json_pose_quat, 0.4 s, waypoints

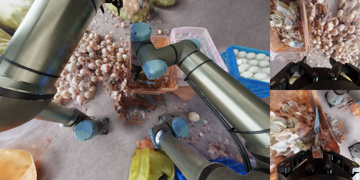R 351 -29 278, 0 0 -100, -89 46 0, 30. L 656 121 496, 40 -3 -92, 8 100 0, 87. Camera 74 4 768, 33 -3 -94, -3 -100 2
{"right": {"position": [0.351, -0.029, 0.278], "rotation": [0.000, 0.519, -0.855, 0.000], "gripper": 0.030}, "left": {"position": [0.656, 0.121, 0.496], "rotation": [0.204, 0.040, 0.978, -0.008], "gripper": 0.087}}

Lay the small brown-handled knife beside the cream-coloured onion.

{"right": {"position": [0.350, -0.030, 0.232], "rotation": [0.001, 0.519, -0.855, -0.001]}, "left": {"gripper": 0.088}}
